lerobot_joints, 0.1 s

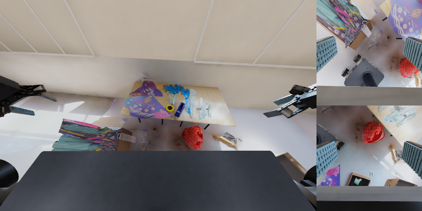R joints 47 -11 -114 99 120 -21, 347 -506 726, 27 3 -96, 59 -80 14, 84. L joints -51 -9 -113 80 -121 120, 358 502 736, 31 -2 -95, 64 -74 22, 84. Torso joints 324. Base. Camera 109 -2 1044, 64 0 -77, 0 -100 0
{"right_j1.pos": 46.7, "right_j2.pos": -10.6, "right_j3.pos": -113.6, "right_j4.pos": 99.5, "right_j5.pos": 119.6, "right_j6.pos": -21.2, "right_grip.pos": 100, "left_j1.pos": -51.0, "left_j2.pos": -9.3, "left_j3.pos": -113.5, "left_j4.pos": 79.7, "left_j5.pos": -121.4, "left_j6.pos": 120.3, "left_grip.pos": 100, "t1.pos": 324.0, "forward.pos": 0.0, "left.pos": 0.0, "turn_left.pos": 0.0}

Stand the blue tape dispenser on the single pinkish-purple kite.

{"right_j1.pos": 46.7, "right_j2.pos": -10.6, "right_j3.pos": -113.6, "right_j4.pos": 99.5, "right_j5.pos": 119.6, "right_j6.pos": -21.2, "right_grip.pos": 100, "left_j1.pos": -51.0, "left_j2.pos": -9.3, "left_j3.pos": -113.5, "left_j4.pos": 79.7, "left_j5.pos": -121.4, "left_j6.pos": 120.3, "left_grip.pos": 100, "t1.pos": 324.0, "forward.pos": 9.5, "left.pos": 2.7, "turn_left.pos": 1.0}
